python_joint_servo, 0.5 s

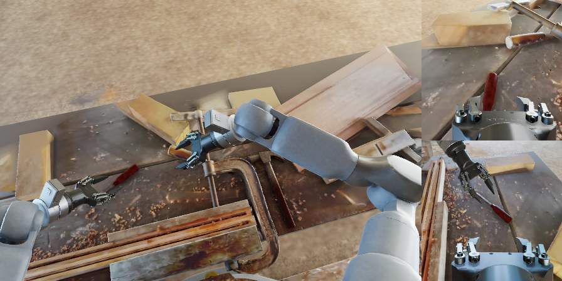R joints -8 45 -29 102 36 -41 -42, 473 13 185, 14 70 -70, 98 -20 -1, 63. L joints 54 -33 -14 -96 -26 27 46, 488 244 77, 43 -58 -69, -81 -58 -2, 63. Camera 107 1 965, 45 -12 -88, -25 -97 0
right.servo_j([-0.146, 0.784, -0.503, 1.772, 0.624, -0.723, -0.739])
right.gripper.move(0.063)
left.servo_j([0.949, -0.569, -0.239, -1.679, -0.445, 0.464, 0.798])
left.gripper.move(0.063)

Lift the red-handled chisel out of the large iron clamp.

right.servo_j([0.056, 0.853, -0.695, 1.714, 0.723, -0.724, -0.699])
right.gripper.move(0.062)
left.servo_j([0.797, -0.585, -0.130, -1.577, -0.399, 0.461, 0.886])
left.gripper.move(0.062)
